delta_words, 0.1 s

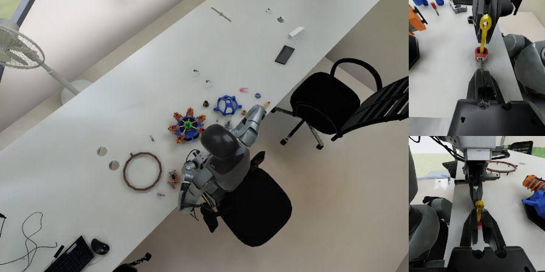R 43 1180 279, -77 33 -55, -58 1 82, 5. L 7 1214 249, 63 60 50, 63 -2 -77, 0. Camera 1235, -1 95 30, 100 1 0

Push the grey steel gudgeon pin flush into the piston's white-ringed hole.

R right 0 close 5 L down 1 away 1 tipaway 0
